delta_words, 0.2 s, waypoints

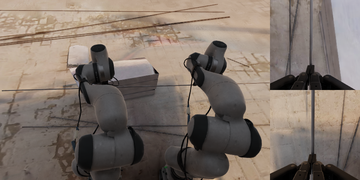R 426 850 638, 0 100 4, 5 4 -100, 5. L -173 855 611, -2 100 6, -5 -6 100, 5. Camera 1209, 2 82 57, 100 -2 0

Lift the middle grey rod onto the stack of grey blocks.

R left 75 up 22 away 49 tipaway 2 ccw 2 close 5 L left 73 up 25 away 29 tipaway 1 ccw 2 tipright 1 close 5
